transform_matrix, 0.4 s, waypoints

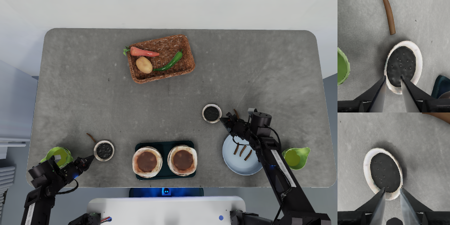R 407 -254 47, 46 44 -77, -56 -54 -63, 18. L 254 314 45, 48 -43 -76, 39 -67 63, 19. Camera 303 -6 853, 18 -1 -98, -1 -100 1
right matrix: 0.694 -0.557 0.456 0.407 -0.720 -0.538 0.439 -0.254 0.001 -0.633 -0.774 0.047; gripper: 0.018
left matrix: 0.784 0.390 0.483 0.254 0.600 -0.674 -0.430 0.314 0.157 0.627 -0.763 0.045; gripper: 0.019

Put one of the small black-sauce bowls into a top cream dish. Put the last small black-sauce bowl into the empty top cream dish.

right matrix: 0.700 -0.558 0.446 0.412 -0.714 -0.543 0.442 -0.250 -0.004 -0.628 -0.778 0.019; gripper: 0.019
left matrix: 0.777 0.395 0.490 0.259 0.609 -0.667 -0.429 0.309 0.158 0.632 -0.759 0.020
